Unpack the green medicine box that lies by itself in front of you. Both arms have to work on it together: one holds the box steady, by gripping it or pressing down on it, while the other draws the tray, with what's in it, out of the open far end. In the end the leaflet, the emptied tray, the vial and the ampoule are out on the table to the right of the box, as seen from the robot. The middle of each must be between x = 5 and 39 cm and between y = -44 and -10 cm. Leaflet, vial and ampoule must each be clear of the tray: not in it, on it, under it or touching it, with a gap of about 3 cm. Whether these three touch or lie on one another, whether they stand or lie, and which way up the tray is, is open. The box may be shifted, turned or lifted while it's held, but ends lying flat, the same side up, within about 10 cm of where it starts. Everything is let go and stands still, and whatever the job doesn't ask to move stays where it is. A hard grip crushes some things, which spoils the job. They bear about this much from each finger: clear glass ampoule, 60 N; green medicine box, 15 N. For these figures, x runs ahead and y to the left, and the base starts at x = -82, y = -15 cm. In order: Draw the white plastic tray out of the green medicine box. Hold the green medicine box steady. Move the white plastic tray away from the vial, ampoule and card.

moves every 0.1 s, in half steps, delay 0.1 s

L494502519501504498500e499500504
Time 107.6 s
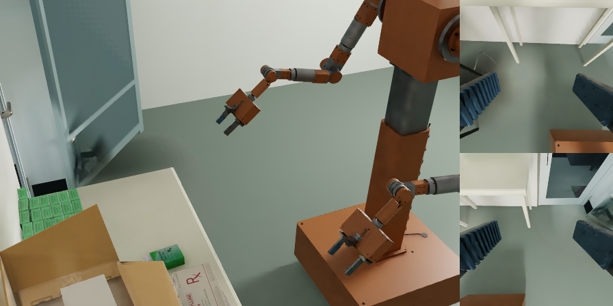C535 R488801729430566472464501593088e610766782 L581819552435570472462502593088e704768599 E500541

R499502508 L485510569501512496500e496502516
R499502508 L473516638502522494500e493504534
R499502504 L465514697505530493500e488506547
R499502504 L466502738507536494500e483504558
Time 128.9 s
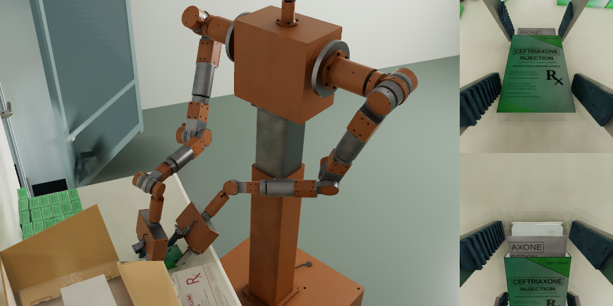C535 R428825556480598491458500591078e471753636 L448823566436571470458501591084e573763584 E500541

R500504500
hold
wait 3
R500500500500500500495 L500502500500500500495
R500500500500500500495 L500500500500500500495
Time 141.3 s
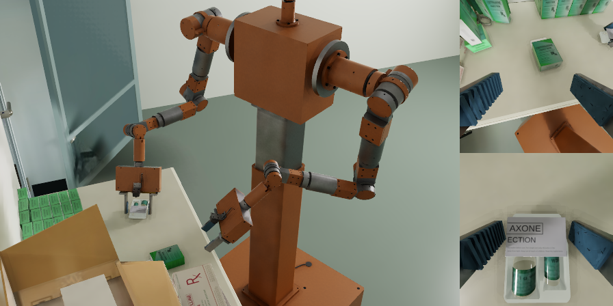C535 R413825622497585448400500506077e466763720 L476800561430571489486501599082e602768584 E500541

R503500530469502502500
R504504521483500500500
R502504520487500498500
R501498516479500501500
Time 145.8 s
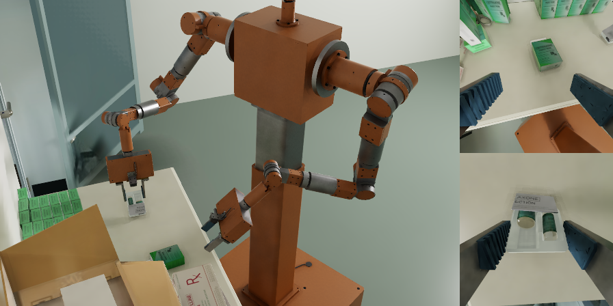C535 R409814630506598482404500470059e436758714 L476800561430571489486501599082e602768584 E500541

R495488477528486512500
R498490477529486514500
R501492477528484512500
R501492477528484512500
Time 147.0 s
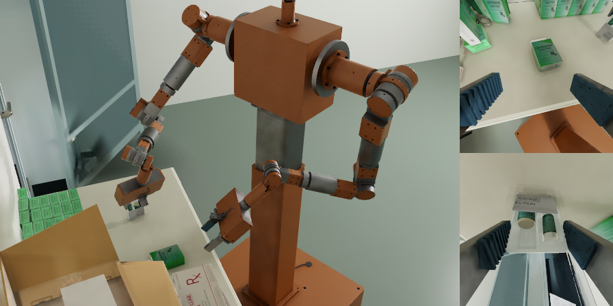C535 R410812620468586541420499440059e428756666 L476800561430571490486501599082e602768584 E500541

R515500481525488520500
R516500482526492522500
R516500482525494520500
R513502485522498518500
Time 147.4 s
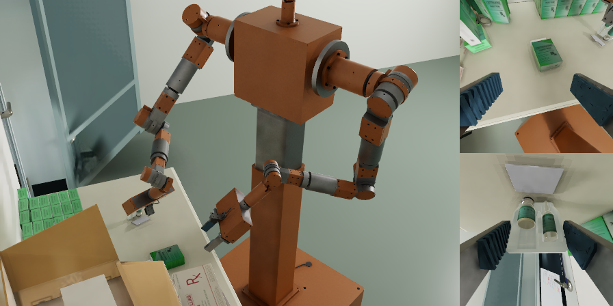C535 R413812616452570553425500433059e434754654 L476800561430571490486501599082e602768584 E500541

R510502488517500515500
R506500492508500509500
R504500493507500507500e534504484
R504502493510500510500e543504479
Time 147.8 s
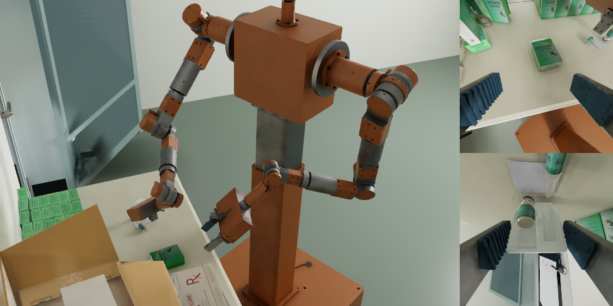C535 R414812614446559560425499434059e440753644 L476800561430571490486501599082e602768584 E500541

R513506493511500509500
R509502495511500509500
R507500493510500507500
R504500496504500504500
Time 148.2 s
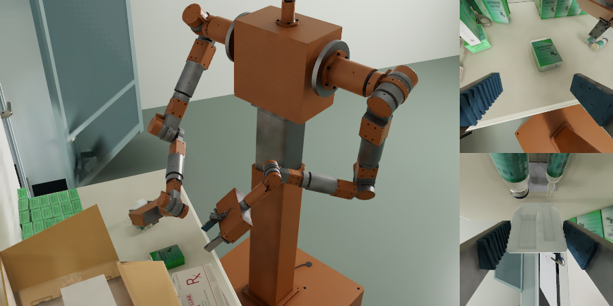C535 R416813614443550565425500434059e447752639 L476800561430571490486501599082e602768584 E500541

Re514502498
Re510504502
hold
hold
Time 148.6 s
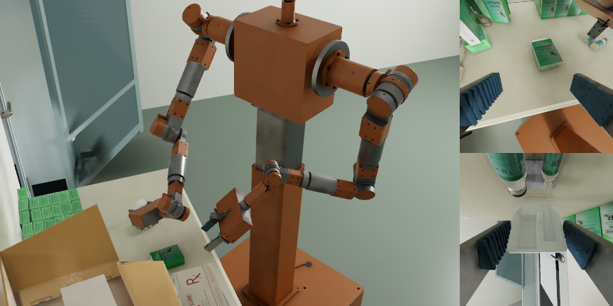C535 R415812613441548565425499434059e450752638 L476800561430571490486501599082e602768584 E500541

hold
hold
hold
R490496515489504491500
R481490532478510480500
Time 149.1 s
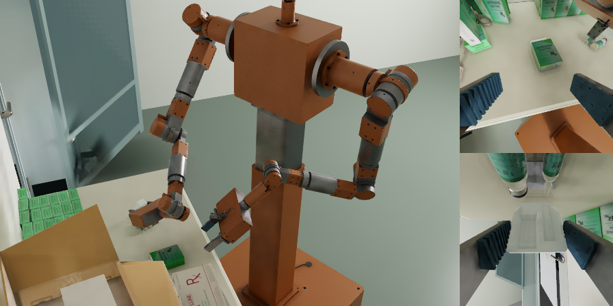C535 R415812613442550564425499434059e448752640 L476800561430571489486501599082e602768584 E500541

R472490543474512478500
R473494542472510479500
R476496542472512479500
R478496540472512479500
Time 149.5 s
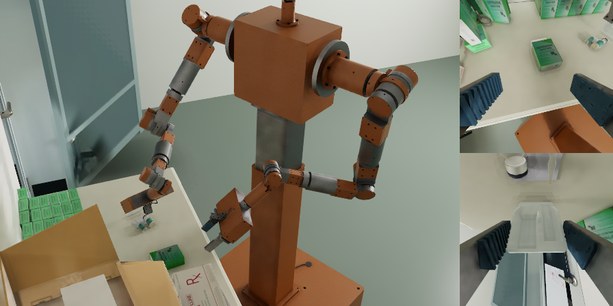C535 R411811620457571556420499440059e437757656 L476800561430571489486501599082e602768584 E500541

R479496539471512481500
R479496539471512481500
R481496538471510481500
R482496539469510482500
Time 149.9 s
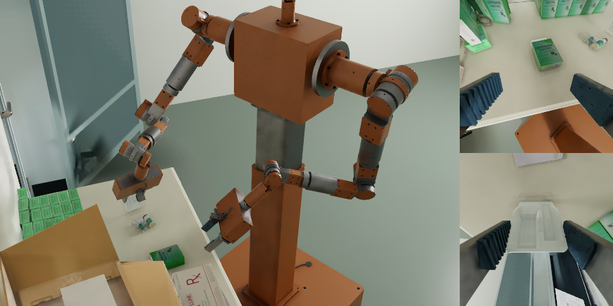C535 R408810627474587541415500447059e431759673 L476800561430571489486501599082e602768584 E500541

R483498538471512484500
R485500536471512484500
R486502535469512485500
R488504536469512485500
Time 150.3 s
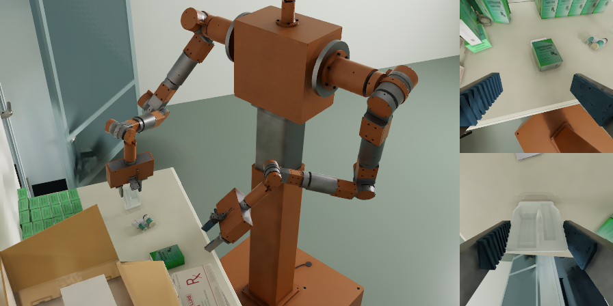C535 R405810634489597521411500454059e430760691 L476800560430571489486501599082e602768584 E500541

R491506534469512485500
R492506535469512485500
R495508532468512486500
R493512531469512488500
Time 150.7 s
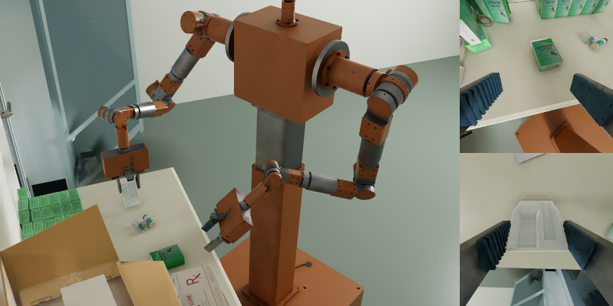C535 R403811639501600496408500461059e434759709 L476800560430571489486501599082e602768584 E500541

R496514528469510488500
R498514527469510488500
R501516527469512488500
R501520524468512489500
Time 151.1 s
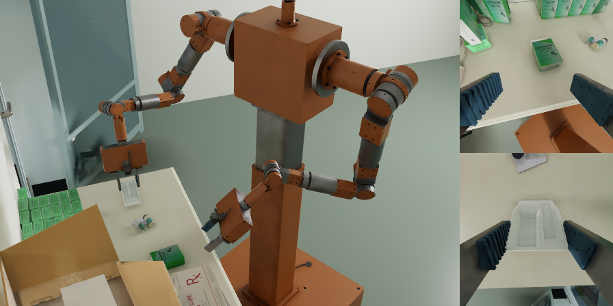C535 R402813643509595471405499468059e443757724 L476800560430571489486501599082e602768584 E500541

R505522520468512489500
R507522519468512489500
R505524514468512489500
R507524513466512491500
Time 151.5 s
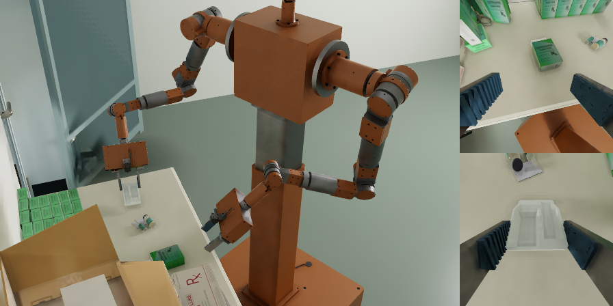C535 R403816646512584447403499476059e455756733 L476800560430571489486501599082e602768584 E500541

R508522509469510493500
R507522507475508494500
R504518504479508495500
R503510503490504498500
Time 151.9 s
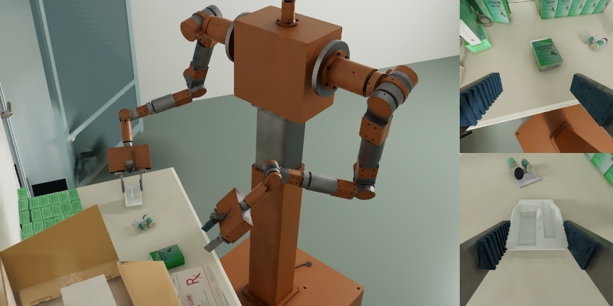C535 R404821648512570429402500483059e464757734 L476800560430571489486501599082e602768584 E500541

R503508500493504498500
R501508501487504498500
R503510500486504497500
R501510501489504497500
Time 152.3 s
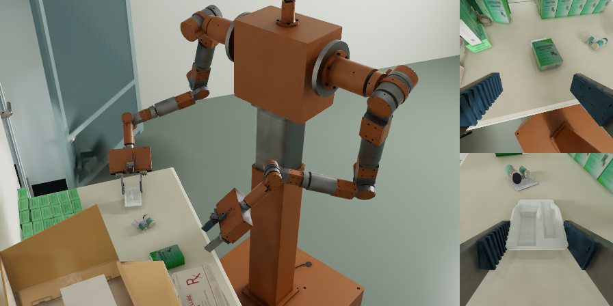C535 R404822647511563423401499486059e467758732 L476800560430571489486501599082e602768584 E500541

R503508500487504498500
R501508501492504500500
R501504501
hold
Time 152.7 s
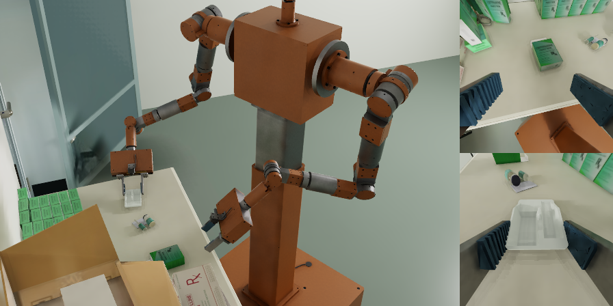C535 R404824648509557419401500488059e469759731 L476800560430571489486501599082e602768584 E500541

hold
hold
R500502500500500500519
R500502500500500500519
R500500500500500500512
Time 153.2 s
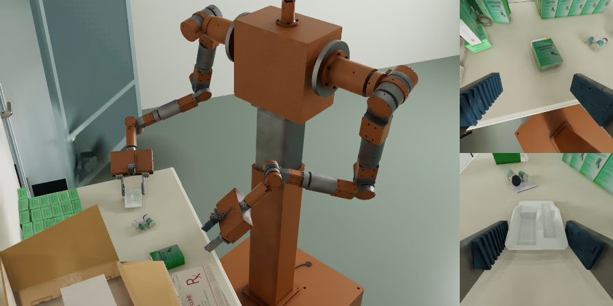C535 R405824648509557419401500488071e469759731 L476800560430571489486501599082e602768584 E500541

hold
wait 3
R497484511
R497470523
R496460531
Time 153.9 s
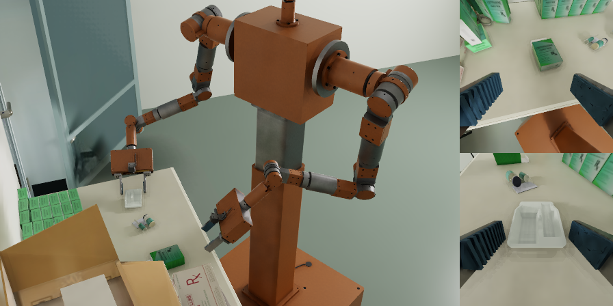C535 R404822649509557419401499488077e469758732 L476800560430571489486501599082e602768584 E500541

R496456531
R496444531
R498434530
R496432531
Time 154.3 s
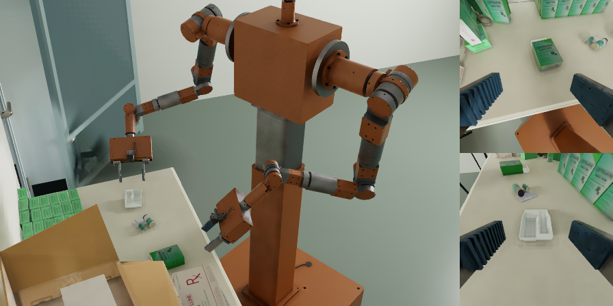C535 R404811655509557419401499488077e470755738 L476800560430571489486501599082e602768584 E500541

R496432531
R498462518
R500492506
hold
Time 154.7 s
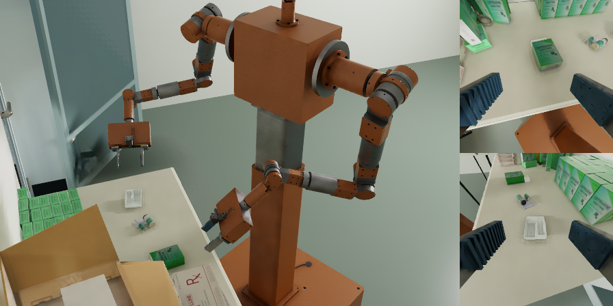C535 R403800660509557419401499488077e470751744 L476800560430571489486501599082e602768584 E500541

hold
hold
hold
hold
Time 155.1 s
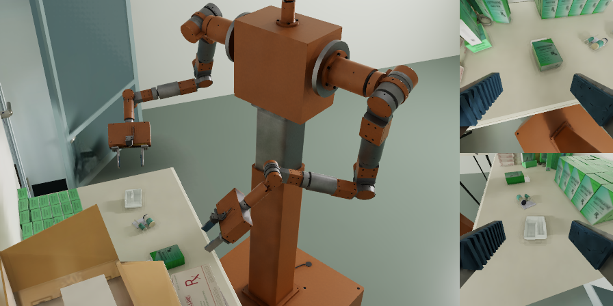C535 R403800660509557419401499488077e470751744 L476800560430571489486501599082e602768584 E500541

hold
hold
hold
hold
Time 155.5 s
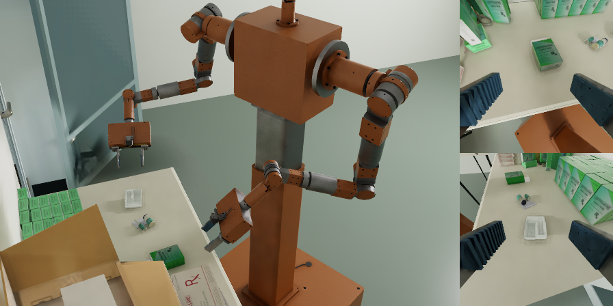C535 R403800660509557419401499488077e470751744 L476800560430571489486501599082e602768584 E500541

hold
hold
hold
hold
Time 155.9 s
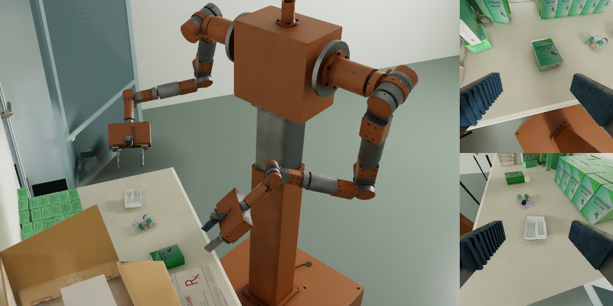C535 R403800660509557419401499488077e470751744 L476800560430571489486501599082e602768584 E500541

done
